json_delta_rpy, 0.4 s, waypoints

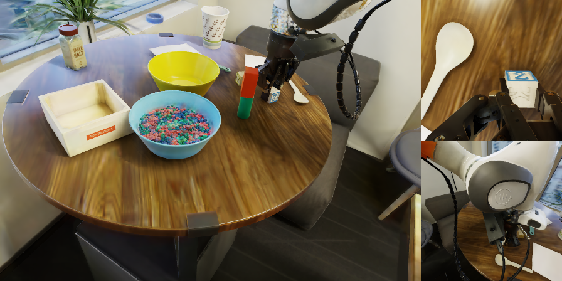R 589 -122 16, 0 0 -100, 39 92 0, 30. Camera 423 516 397, 34 -67 -66, -85 -52 10

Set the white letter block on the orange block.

{"arm": {"position": {"x": -1.7, "y": 1.2, "z": 4.5}, "rotation": {"roll": -0.1, "pitch": 0.1, "yaw": 0.0}, "grip": 0.00}}
